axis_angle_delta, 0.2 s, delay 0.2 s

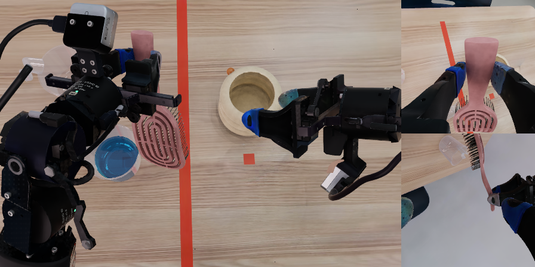R 300 -112 269, 24 83 -50, -44 55 71, 95. L 365 35 289, 70 -41 -58, -29 -91 29, 27. Camera 127 -26 819, 25 -1 -97, -3 -100 0

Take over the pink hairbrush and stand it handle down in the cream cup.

right position: 0.0 0.0 0.0; rotation: -0.04 1.00 0.02 0.1
left position: 6.0 -5.3 -0.1; rotation: -0.25 0.92 -0.31 21.9; gripper: 0.0
